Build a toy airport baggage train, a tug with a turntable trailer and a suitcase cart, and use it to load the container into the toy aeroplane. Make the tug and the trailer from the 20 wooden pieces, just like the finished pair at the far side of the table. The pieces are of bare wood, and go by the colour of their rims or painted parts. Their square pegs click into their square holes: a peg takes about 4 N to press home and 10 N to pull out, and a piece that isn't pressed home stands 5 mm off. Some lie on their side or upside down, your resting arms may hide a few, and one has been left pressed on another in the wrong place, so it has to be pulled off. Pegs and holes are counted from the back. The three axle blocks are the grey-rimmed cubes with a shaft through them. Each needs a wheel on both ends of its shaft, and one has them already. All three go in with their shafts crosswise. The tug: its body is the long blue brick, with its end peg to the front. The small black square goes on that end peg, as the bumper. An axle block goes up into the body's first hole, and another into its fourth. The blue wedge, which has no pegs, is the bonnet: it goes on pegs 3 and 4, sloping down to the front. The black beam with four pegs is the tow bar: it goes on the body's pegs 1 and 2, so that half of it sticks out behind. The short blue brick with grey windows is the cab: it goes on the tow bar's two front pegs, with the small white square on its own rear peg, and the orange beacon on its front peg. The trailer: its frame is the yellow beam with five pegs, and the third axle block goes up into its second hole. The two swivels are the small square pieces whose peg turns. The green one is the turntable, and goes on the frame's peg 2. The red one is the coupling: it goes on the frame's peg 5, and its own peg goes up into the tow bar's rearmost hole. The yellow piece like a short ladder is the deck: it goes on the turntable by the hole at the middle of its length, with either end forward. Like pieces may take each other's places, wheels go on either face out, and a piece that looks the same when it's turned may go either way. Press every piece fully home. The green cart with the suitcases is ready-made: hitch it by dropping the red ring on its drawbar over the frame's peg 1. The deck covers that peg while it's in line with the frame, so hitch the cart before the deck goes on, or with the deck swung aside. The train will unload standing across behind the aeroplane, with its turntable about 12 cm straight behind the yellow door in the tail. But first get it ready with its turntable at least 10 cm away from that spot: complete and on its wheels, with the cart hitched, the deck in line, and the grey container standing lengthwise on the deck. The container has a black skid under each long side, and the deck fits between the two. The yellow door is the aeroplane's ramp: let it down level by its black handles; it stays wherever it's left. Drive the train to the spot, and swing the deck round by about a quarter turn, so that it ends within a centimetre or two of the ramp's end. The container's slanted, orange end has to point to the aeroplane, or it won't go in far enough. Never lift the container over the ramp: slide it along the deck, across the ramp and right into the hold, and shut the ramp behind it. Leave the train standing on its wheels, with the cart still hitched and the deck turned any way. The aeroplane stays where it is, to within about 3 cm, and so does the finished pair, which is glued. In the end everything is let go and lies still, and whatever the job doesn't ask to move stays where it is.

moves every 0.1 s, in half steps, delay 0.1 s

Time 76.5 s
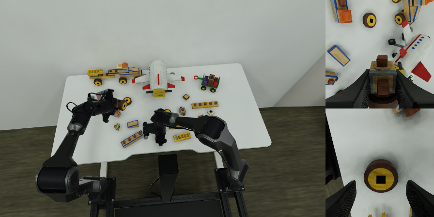C561 R496745343502600498495502600069 L444696368532572562524431568031

R492522496
R492522496
R493520497
R493520497
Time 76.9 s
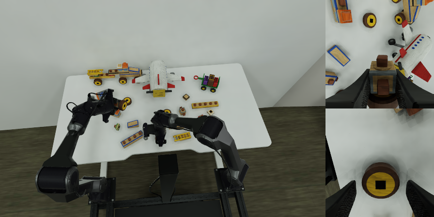C561 R496748343502600498496502600069 L444696368532572562524431568031

R492516496
R492510496
R493506497
R493504497
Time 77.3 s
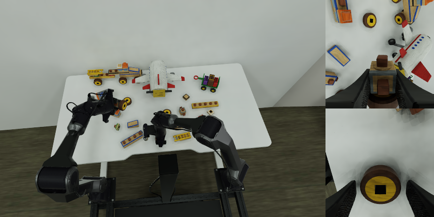C561 R496750343502600498496502600069 L444696368532572562524431568031

R494504494
R495502496501500502460
R498502497501500502460
R497500499500500500460
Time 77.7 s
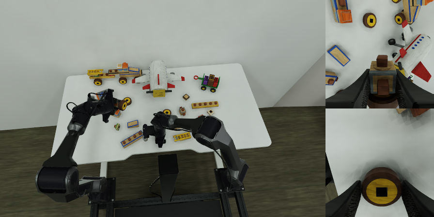C561 R495751343501600498496502600051 L444696368532572562524431568031

R499500498500500500460
R499500498500500500460
R499500498500500500460
hold
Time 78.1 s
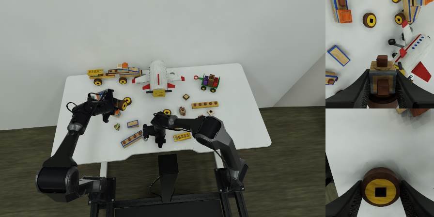C561 R495751343501600498496502600051 L444696368532572562524431568031

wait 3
R501474502500502500490
R504446502498504501490
R504426507496516508490 L519500492505508504490
R503412512494526516490 L537502483511514505490
R504414517491534523490 L553516472515522512490
R507418522489538524490 L562530466520528516490
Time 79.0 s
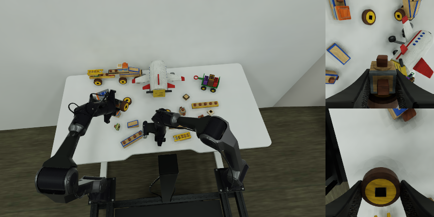C561 R495742342496600496503504600051 L447697367534571561528430566031

R508444516491528515490 L544524476516520513490
R512448511490528514490 L538526475517522515490
R514442510489530517490 L543530471521524517490
R513430513488534522490 L548538464523530521490
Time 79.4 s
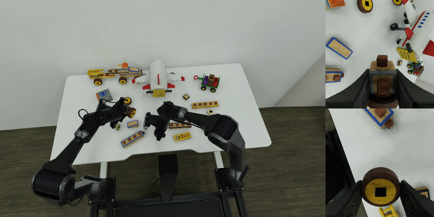C561 R494732344484598493519510598051 L456702362537570561542429556031

R512426514488536525490 L547540462524530522490
R510426512486536526490 L539536465525530524490
R510428512485536524490 L536534467527530523490
R509428513484536527490 L532534465523530521490
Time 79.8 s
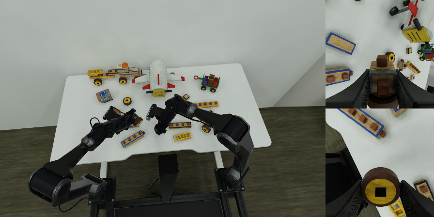C561 R494722346469595492535520591051 L463710355539568562561431538031

R509430513484534527490 L530536461519530521490
R503442512488530525490 L518510488523518513490
R498454511488528522490 L507486514528510503490
R499472510493518514490 L503480519523504499490
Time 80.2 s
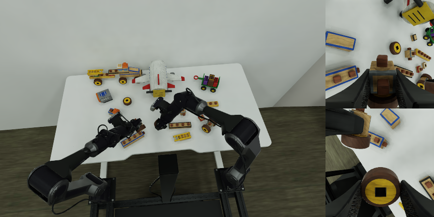C561 R494712347455589490547533582051 L467715351541566563573435521031

R502482511497512509490 L503488512515502497490
R505486511501506504490 L502496503506500498490
R505488511
R505488511
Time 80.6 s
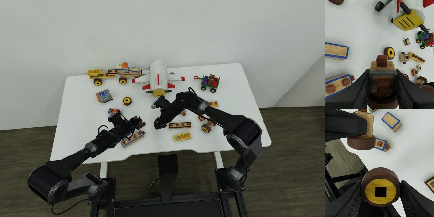C561 R494711347451587490550537578051 L468713353543561567572433515031

R505486511
R504488509
R502492506
R501494504
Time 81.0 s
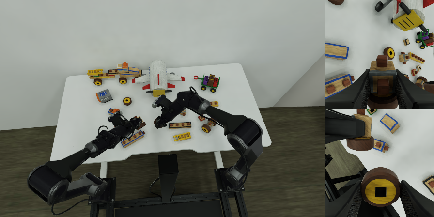C561 R494710348450586491551537577051 L467713353543560567572432515031

R499496503
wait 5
L507488500503502498490
L516474502508504497490
L518486495508510502490
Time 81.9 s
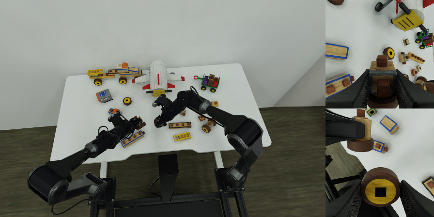C561 R494709348450586492551537577051 L468713353543560567572432514031

L521498488508514504490
L522506486510514508490
L521516484510516512490
L513524484511514517490
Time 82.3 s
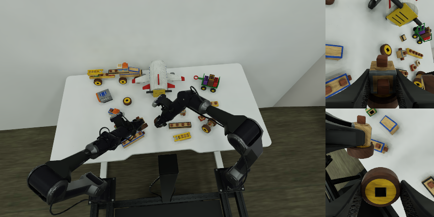C561 R494709348450586492551537577051 L471713351546558567575434505031

L507528486509510518490
L499528488509506521490
L494526492506504520490
L500522493513512523490
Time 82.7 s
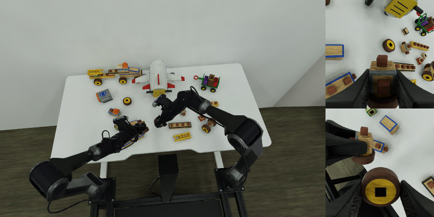C561 R494709348450586492551537577051 L472717349545559567582442497031

L508520494519520526490
L517518496525524527490
L519514497529526529490
L521510498530526531490
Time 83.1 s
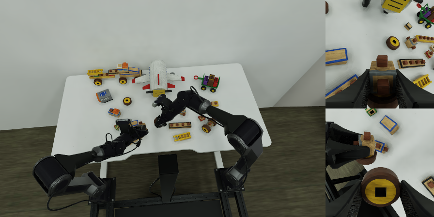C561 R494709348450586492551537577051 L472720348543558569588455483031

L522508500530526531490
L520508501529526529490
L520508501530526528490
L522506500530526528490
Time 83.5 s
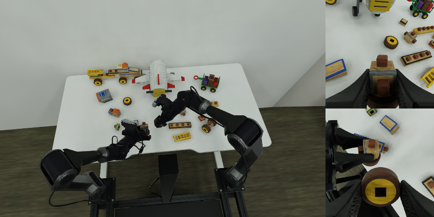C561 R494709348450586492551537577051 L475722348543554572590475465031

L523504499530526528490
L526502500530526528490
L526502500532524530490
L527500497532524530490
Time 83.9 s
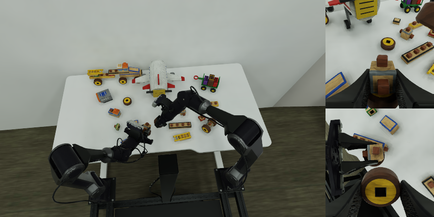C561 R494709348450586492551537577051 L479723348545549575586497450031

L527498497533524528490
L527494497532524527490
L528492498530522523490
L522492497523516516490
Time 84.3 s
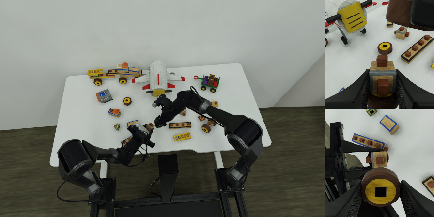C561 R494709348450586492551537577051 L483723348548542577576523440031

L527484497520514513490
L532474498524514511490
L526478500516512506490
L518484502510506501490
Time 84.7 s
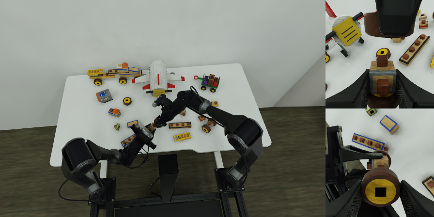C561 R494709348450586492551537577051 L486721347551538577570535437031

L511492502
L511492502
L510494501
L510494501
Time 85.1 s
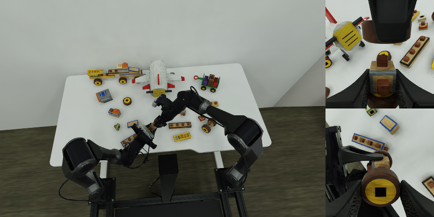C561 R494709348450586492551537577051 L486721347552536578569537437031

L508496502
L507496500
L504498499
hold
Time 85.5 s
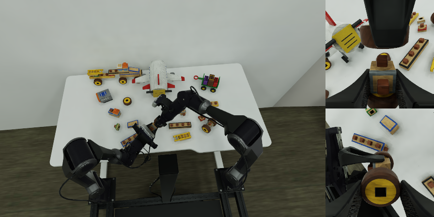C561 R494709348450586492551537577051 L488720348553535577568537437031

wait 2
R497504499500502500490
R494510502498504501490
R489514502498506501490
R488518503498508501490
